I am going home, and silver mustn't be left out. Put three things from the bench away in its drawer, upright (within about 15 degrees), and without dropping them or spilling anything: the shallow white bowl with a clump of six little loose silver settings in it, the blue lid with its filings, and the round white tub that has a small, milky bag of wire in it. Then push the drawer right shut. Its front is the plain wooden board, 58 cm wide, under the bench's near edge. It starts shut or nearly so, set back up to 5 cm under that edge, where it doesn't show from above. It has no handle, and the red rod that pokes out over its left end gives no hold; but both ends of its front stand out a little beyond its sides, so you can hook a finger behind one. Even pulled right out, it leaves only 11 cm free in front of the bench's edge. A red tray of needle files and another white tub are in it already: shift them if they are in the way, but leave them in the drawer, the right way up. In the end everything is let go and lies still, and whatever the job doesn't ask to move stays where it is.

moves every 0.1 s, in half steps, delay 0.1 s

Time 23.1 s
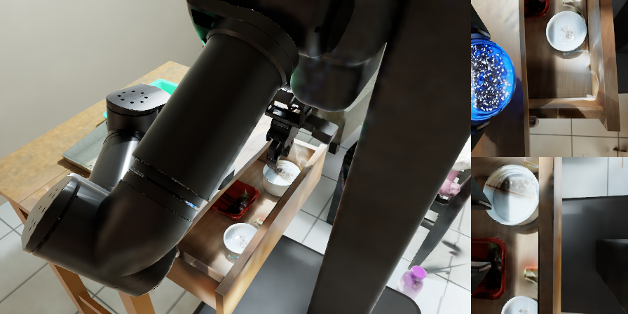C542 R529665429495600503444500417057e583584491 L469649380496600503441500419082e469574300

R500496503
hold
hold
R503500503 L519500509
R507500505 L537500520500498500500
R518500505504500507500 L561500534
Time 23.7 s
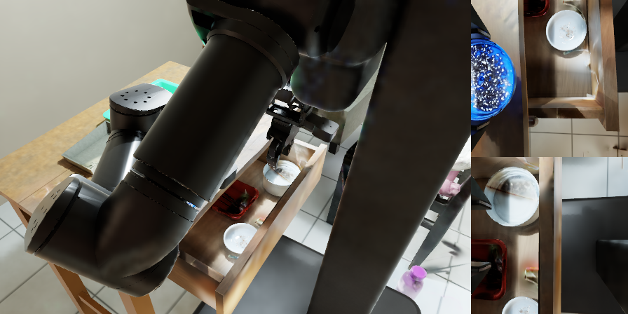C542 R529664430495600503444500417057e585583491 L472649381495600502442499418082e471576301

R528500504507500510500 L567500537
R541500500505500509500 L569500537503498497500
R538500503507500510500 L569500537
R542500502507500510500 L572500537
R541500500505500509500 L572498537
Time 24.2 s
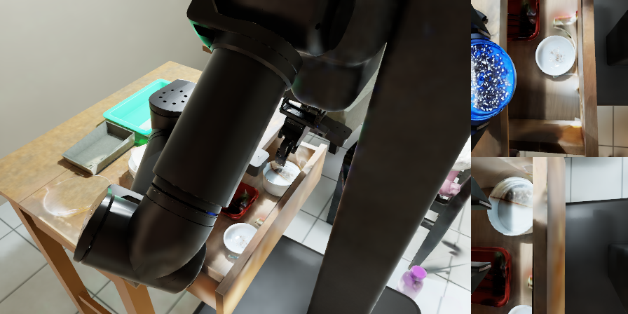C542 R535664432485598510444500417057e592580492 L485649389495600502444499417082e476584306

R542502502505500509500 L571500535500498497500
R542502504507500510500 L571502538e521532538
R542502502508500509500 L567504534e514526536
R545500502510500510500 L558512536
R549500503508500512500 L558522539
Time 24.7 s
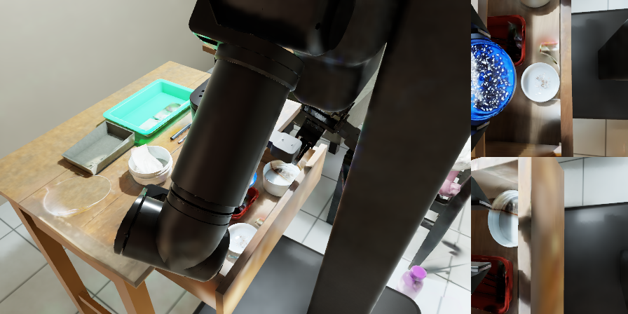C542 R543664433474595517444500417057e600577491 L502650397495600502445499417082e483593314

R544504500504500507500 L546518529501498499500
R544504503507500507500 L540530526
R546500506509500513500 L537546531e514518536
R544504500507498507500 L532536522e504512531
R540508499505498506500 L516540520
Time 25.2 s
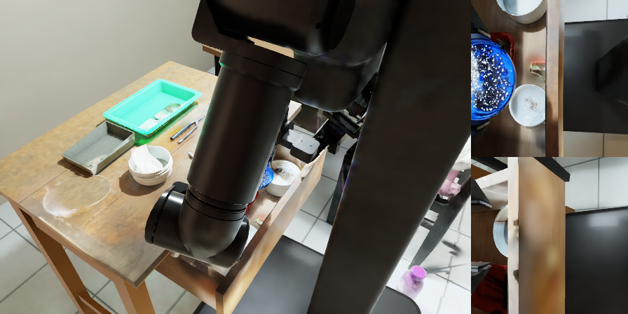C542 R553664434464590524444500417057e608574489 L513658405496600503445500416082e490599323

R534508504508500512500 L513554529
R537510501507500507500 L512548522
R535518497507500507500 L512550522
R528524495508500512500 L515560527
R528522495505500509500 L512548522
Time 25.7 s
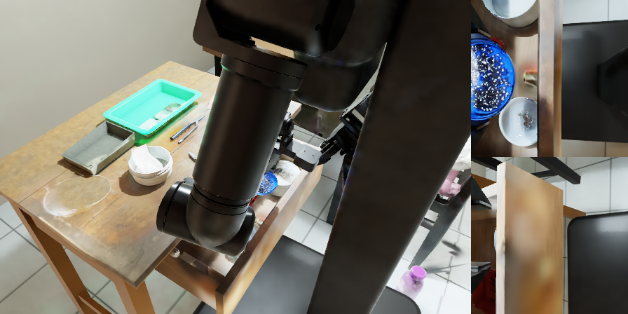C542 R559667436454584531444500417057e612575485 L516671411496600503445501416082e492601329

R524530494505500509500 L512548519
R522542491508500512500 L515558525
R517532492505498506500 L512540516
R513536493504500504500 L508542512
R509548495505500509500 L509556516
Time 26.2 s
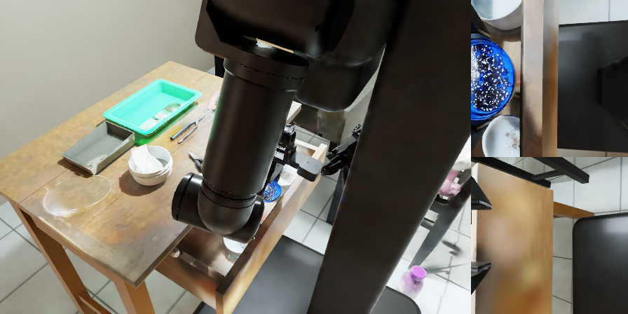C542 R563674435448578535444500417057e613581477 L520683415496600503445501416082e496603336

R510558493505500509500 L510568510
R509560495504500504500e503528448 L504570504
R504556499e502524455 L500564500
R504548502 L500554500
R503538503 L500544500e498500527
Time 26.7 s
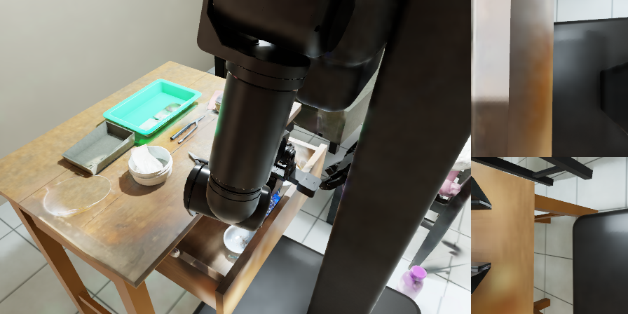C542 R564687433445575536444499417057e613587468 L521697416496600503445501416082e499604342

R500520500 L497524500e492498518
R501516501 L496520501
R500520500 L498520504
R501520501 L499522501
R500516500 L498518504
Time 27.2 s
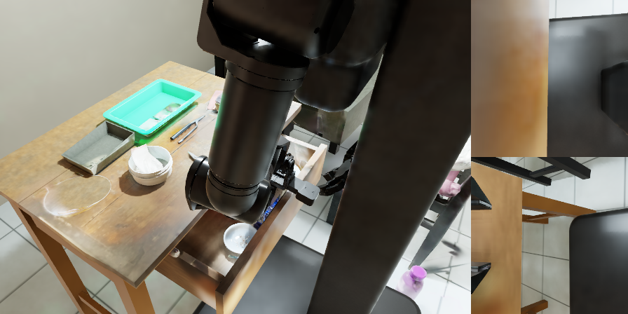C542 R564693434445575537444500417057e611590465 L522704416496600503445500416082e499604345

R501512501 L498514504
R500510500 L498510504
R500510500 L497510503
R500510500 L498510504
R501510501 L497510503
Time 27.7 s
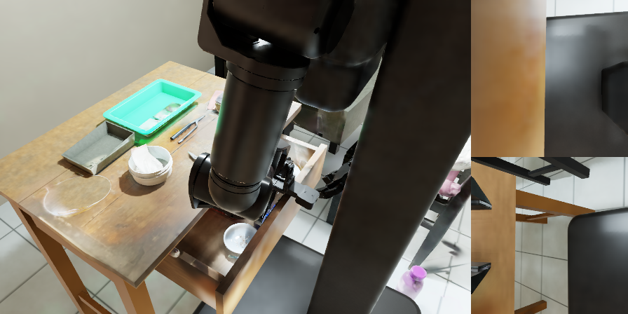C542 R564696434445575537444500417057e610591463 L522708416496600503445500416082e500605347

R503506500 L498506504
L497504503
L497500506e490498510
L498500504e491498508
L494500503
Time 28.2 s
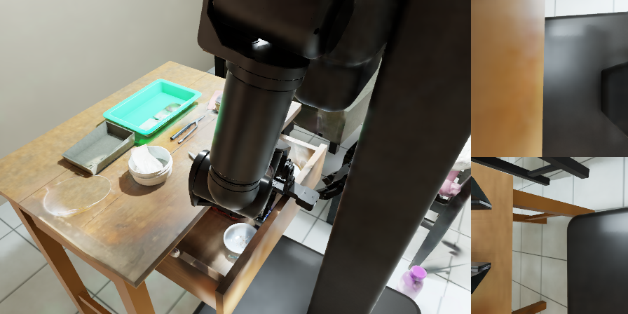C542 R564697434445575537444500417057e610591462 L522709416496600503445500416082e500604348

L496500501
hold
hold
hold
hold
hold
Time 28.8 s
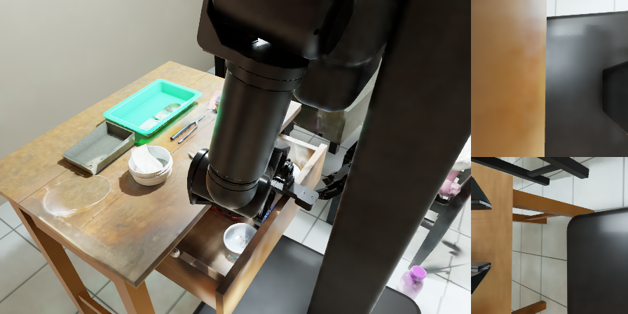C542 R564697434445575537444500417057e610591462 L522709416496600503445500416082e499604349

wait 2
L500500500500500500514
L500500500500500500510
L500476500500500500508
L500452500
L501424501
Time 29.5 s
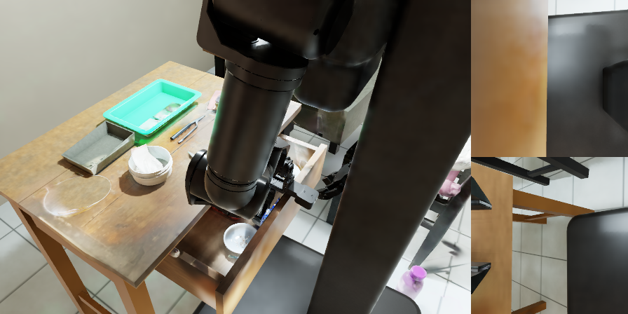C542 R564697434445575537444500417057e610591462 L521706416495600502445499416092e498604347

L503410500
L495404488
L484402477
L471410456
L462414448
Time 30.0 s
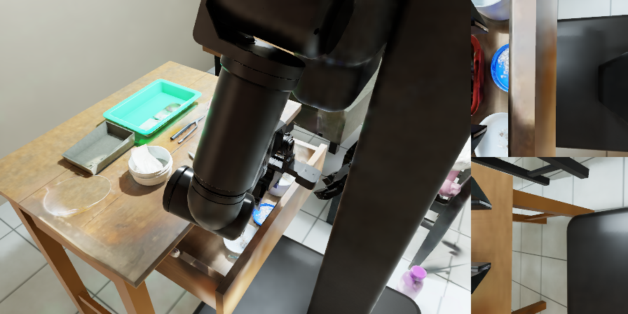C542 R564697434445575537444500417057e610591462 L518684412495600502445499416092e491602335

L456418437
L454418439
L455420446
L458420454
L461424479501502501493
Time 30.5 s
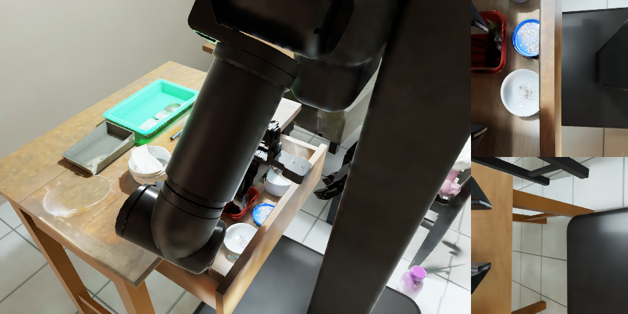C542 R564697434445575537444500417057e610591462 L506662395496600502445500416092e480593318

L465426500501502501493e461474493
L472430534503502500473e464490525
L475436556503504503477
L483446570504504502463
L486454570504504502474
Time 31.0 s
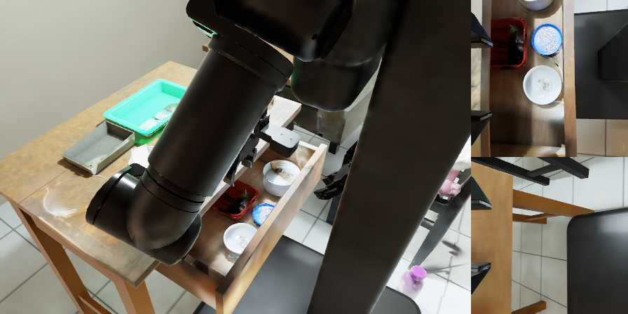C542 R564697434445575537444500417057e610591462 L500646402496600502443499418059e472590322

L486464565501502501484
L478466561501502501476e459488565
L465468560501504501479e447474563
L463476545503504503485
L455482536
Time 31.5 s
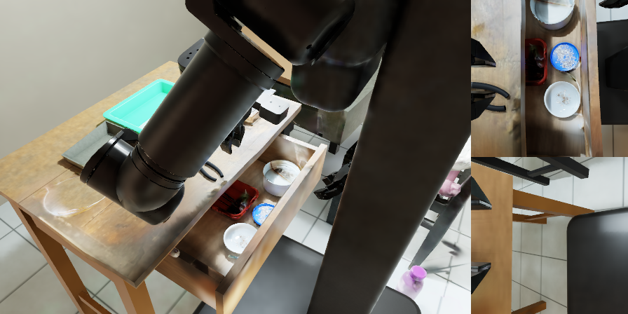C542 R564697434445575537444500417057e610591462 L495639415496600502442500419025e465589335

L444486533500504500500
L446486530e451456526
L441490522e447448516
L429496511501504504500
L423498511
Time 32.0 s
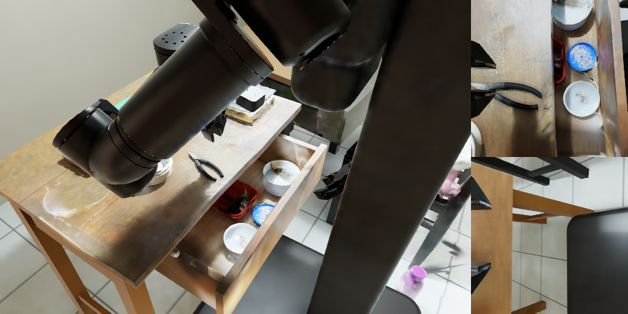C542 R564697434445575537444500417057e610591462 L483636422497600503439501421023e456581341

L426502511
L423504511499500501500e467458509
L427504510e468458510
L450502505
L463506501
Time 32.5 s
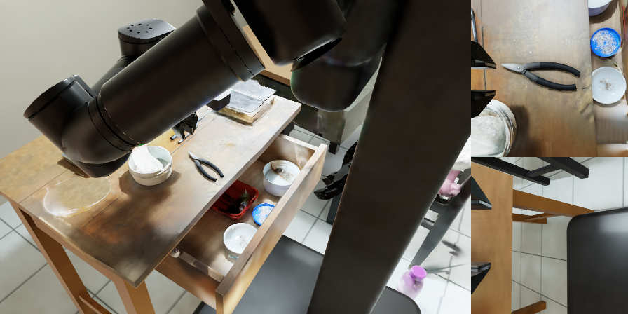C542 R564697434445575537444500417057e610591462 L465637424496600503439500421023e449572342

L467510503
L465508503
L472506505
L479504503500502500500
L484502504
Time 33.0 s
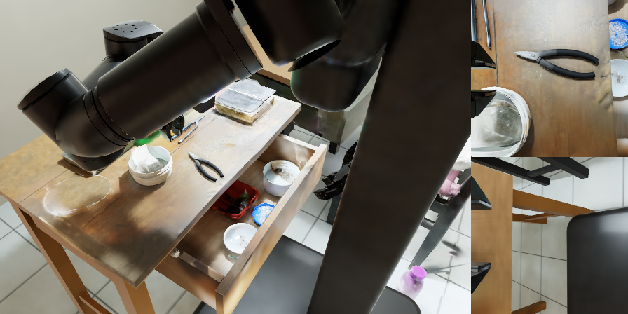C542 R564697434445575537444500417057e610591462 L458639425496600502439499421023e448570343

L487502504
L487502504e493488504
L487504504e493488504
L486502502
L493502501
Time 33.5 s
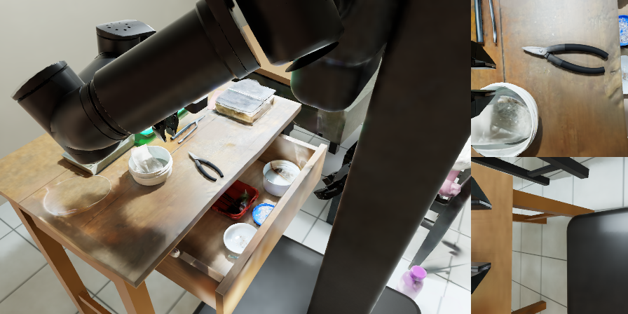C542 R564697434445575537444500417057e610591462 L455640425496600503438499421023e447568344

hold
hold
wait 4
L499508499
L496516496
L495530494
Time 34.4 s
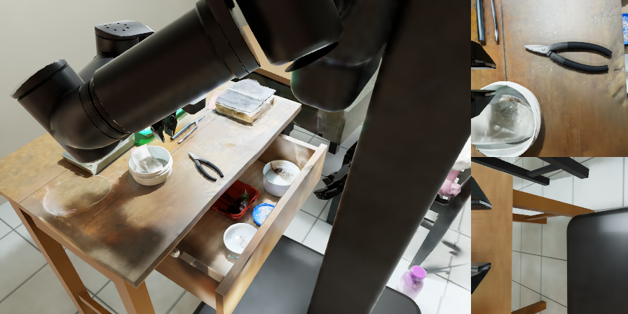C542 R564697434445575537444500417057e610591462 L454640426496600503438500422023e447568345

L496542493500500500500
L502544493
L503540494
L503532497
L503528497
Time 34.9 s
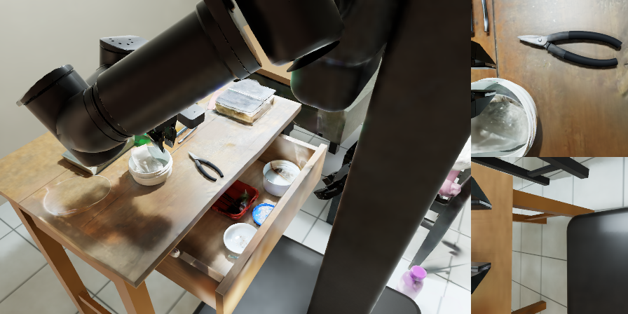C542 R564697434445575537444500417057e610591462 L453649425495600503438500422023e448570345

L503516497500500500478
L503506497499500499478
L503502497499500499487
hold
L501476499
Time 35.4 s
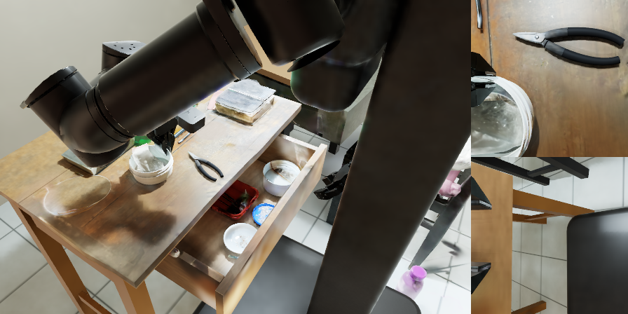C542 R564697434445575537444500417057e610591462 L453652425495600503438500422005e448571346

L501452499
L499436501
L497434503
L497460503
L497484503
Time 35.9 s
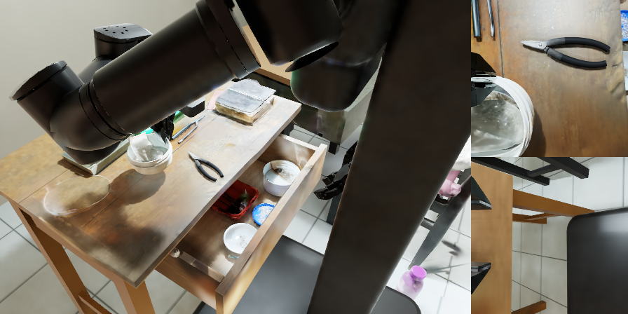C542 R564697434445575537444500417057e610591462 L453640425496600503437500422005e447568343

hold
hold
L513500485
L528500471
L547502457499498501497
L556502451
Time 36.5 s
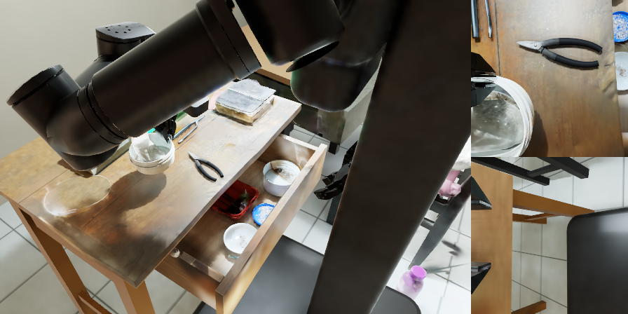C542 R564697434445575537444500417057e610591462 L456639421495600503438499421005e447568340

L563504450497498500497
L560504450
L561504449497498500497
L559502448
L561502449497498500497
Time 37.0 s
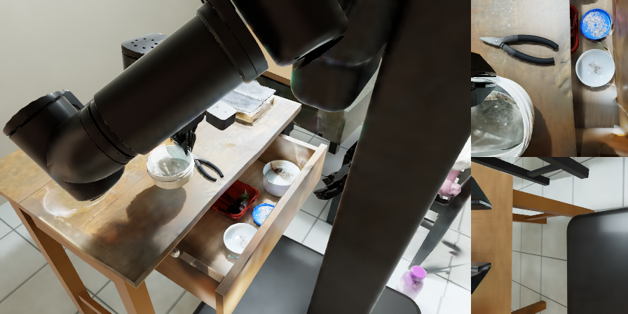C542 R564697434445575537444500417057e610591462 L470640409493600501440496420005e450571329

L560502447
L561504449497498500497
L561504449497496500497e511500471
L563504447e511500471
L559504448497500500497
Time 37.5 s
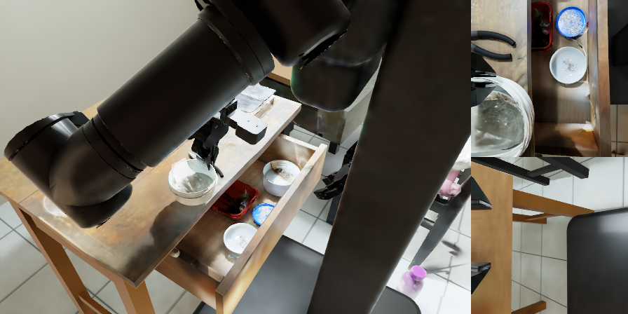C542 R564697434445575537444500417057e610591462 L483640397491600499443494418005e454573321

L556512448494498500497
L559522448
L541518462
L534532469497498497497
L525548471
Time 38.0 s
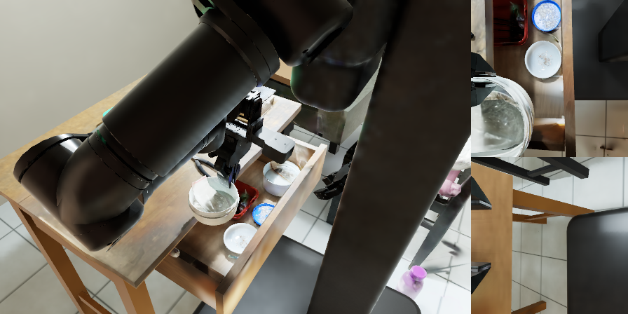C542 R564697434445575537444500417057e610591462 L494644387491600497444492417005e459575315

L520566471
L508572479e508510503
L500554489
L498554491
L493564495
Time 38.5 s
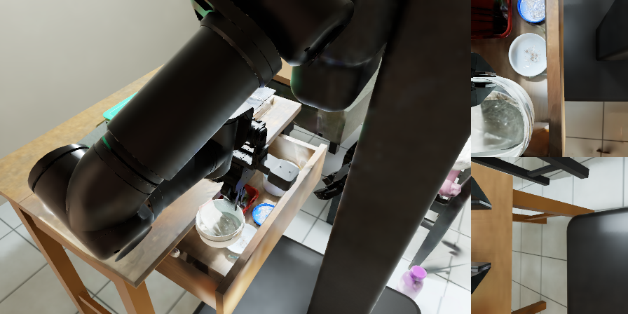C542 R564697434445575537444500417057e610591462 L497658383491600497445492417005e461577314

L498552491
L495554491
L492564494
L492546491
L495544491
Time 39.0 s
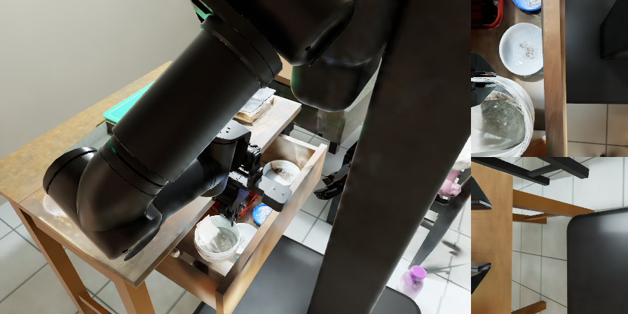C542 R564697434445575537444500417057e610591462 L494673382491600496445492417005e463580316

L499558493
L496570487
L499566487
L500542492
L502536493
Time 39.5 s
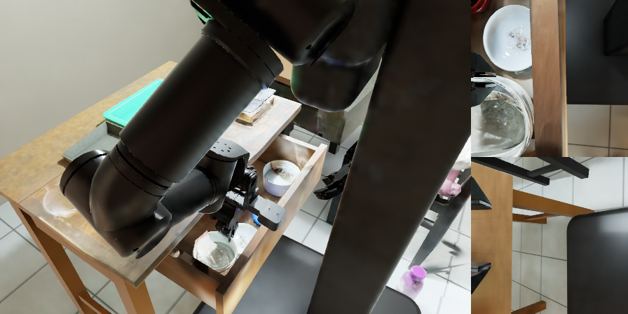C542 R564697434445575537444500417057e610591462 L493686381491600497445492417005e465584319

L501536499
L503536494
L503522497
L504518496
L504518499
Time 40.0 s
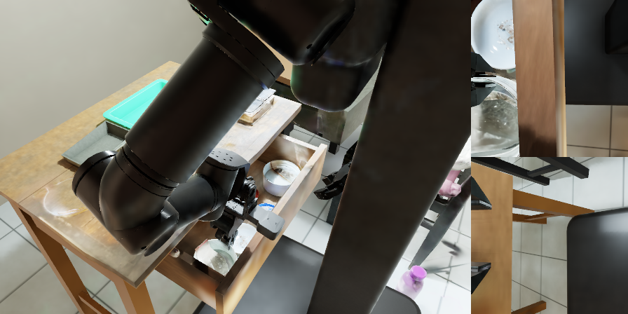C542 R564697434445575537444500417057e610591462 L493693381491600496445492417005e467586321

L503520497
L503518497
L503516497
L504516499
L504516499
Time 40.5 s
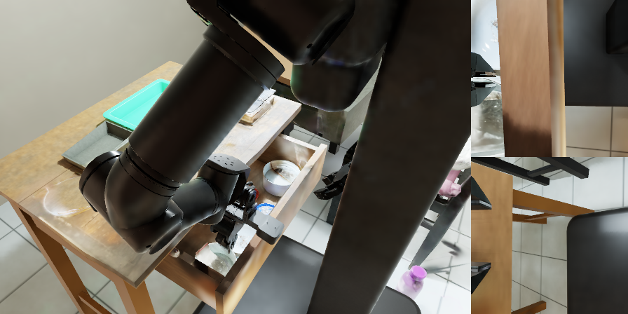C542 R564697434445575537444500417057e610591462 L493697381491600496445492417005e468588323

L503510497
L503504497
L503502497
L503502497
L503502497
L503502497
L503502497
hold
L503500497499500501515
L503500497499500501515
